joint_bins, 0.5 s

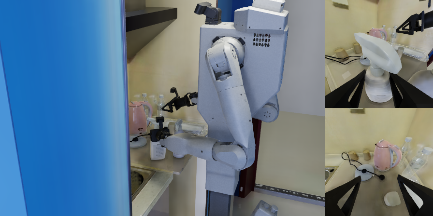R joints 32 -5 -3 125 -8 -26 -3, 440 -256 236, 92 -3 -38, -3 -100 -1, 89. L joints -24 17 -18 -109 2 1 29, 397 7 173, 62 -76 -19, -78 -63 0, 56. Camera -316 1677 984, 35 -87 -34, -93 -38 0

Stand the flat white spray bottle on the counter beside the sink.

128 128 128 128 128 128 128 253 128 129 128 125 129 131 129 42
